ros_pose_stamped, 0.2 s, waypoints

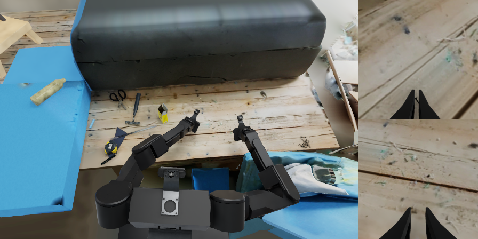R 517 -343 133, 62 20 -76, 31 -95 0, 17. L 618 -106 45, 58 -38 -72, -55 -84 0, 5. Camera -168 -41 1265, 55 3 -83, 5 -100 0
right_pose: {position: {x: 0.5174, y: -0.3430, z: 0.1329}, orientation: {x: -0.927, y: -0.147, z: -0.340, w: 0.054}}
right_gripper: {position: 0.0167}
left_pose: {position: {x: 0.6180, y: -0.1057, z: 0.0454}, orientation: {x: 0.889, y: -0.264, z: 0.360, w: 0.108}}
left_gripper: {position: 0.0046}

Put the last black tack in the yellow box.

right_pose: {position: {x: 0.5174, y: -0.3430, z: 0.1329}, orientation: {x: -0.927, y: -0.148, z: -0.341, w: 0.055}}
right_gripper: {position: 0.0180}
left_pose: {position: {x: 0.6315, y: -0.0740, z: 0.0967}, orientation: {x: 0.893, y: -0.268, z: 0.346, w: 0.105}}
left_gripper: {position: 0.0000}
